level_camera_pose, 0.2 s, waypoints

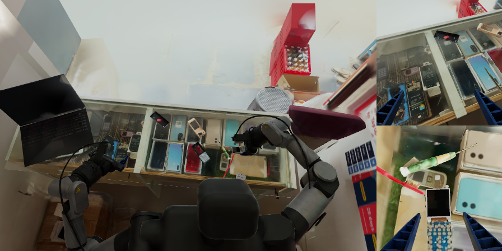R 259 1159 422, -37 93 -3, -8 0 100, 64. L -344 991 343, 33 60 72, 91 -1 -41, 101. Camera 1172, -2 90 43, 100 2 0
R565790356463593497492500600064 L414748336533560572591499459101

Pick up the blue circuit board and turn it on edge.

R565791355463593497492500600063
